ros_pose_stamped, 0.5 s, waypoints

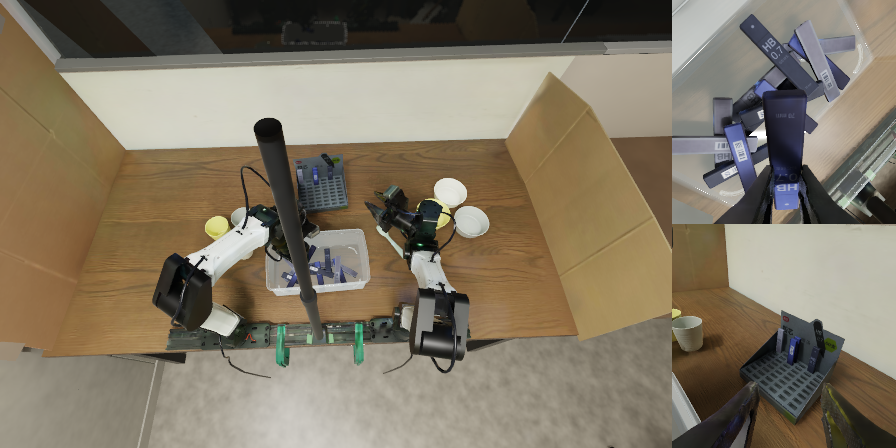R 334 -168 235, 70 71 -10, 71 -69 11, 39. L 198 43 120, -9 -36 -93, -60 -73 34, 17. Camera -166 -43 1007, 48 -2 -88, -4 -100 0
right_pose: {position: {x: 0.3336, y: -0.1675, z: 0.2345}, orientation: {x: -0.667, y: -0.324, z: -0.633, w: 0.224}}
right_gripper: {position: 0.0388}
left_pose: {position: {x: 0.1976, y: 0.0427, z: 0.1203}, orientation: {x: 0.929, y: -0.318, z: 0.017, w: 0.190}}
left_gripper: {position: 0.0171}

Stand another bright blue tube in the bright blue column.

right_pose: {position: {x: 0.3270, y: -0.1582, z: 0.2327}, orientation: {x: -0.665, y: -0.336, z: -0.626, w: 0.230}}
right_gripper: {position: 0.0390}
left_pose: {position: {x: 0.2131, y: 0.0109, z: 0.1639}, orientation: {x: 0.917, y: 0.072, z: -0.101, w: 0.378}}
left_gripper: {position: 0.0128}
